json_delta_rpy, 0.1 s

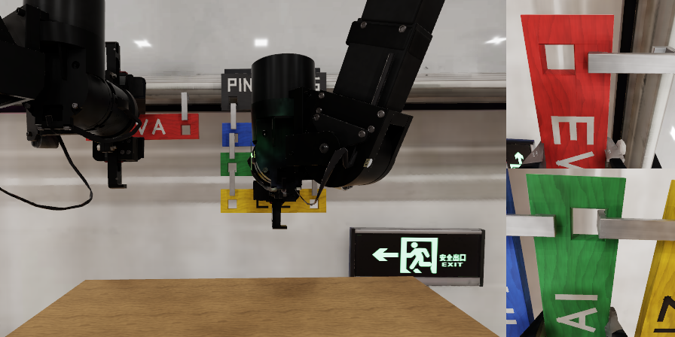R 450 -38 113, 100 0 -5, -5 -1 -100, 36. L 414 152 167, 100 1 -5, 5 0 100, 36. Camera -34 -12 114, 100 1 -2, 1 -100 -1

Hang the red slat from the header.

{"right": {"position": {"x": 0.1, "y": 0.2, "z": -1.7}, "grip": 0.25}, "left": {"grip": 0.25}}
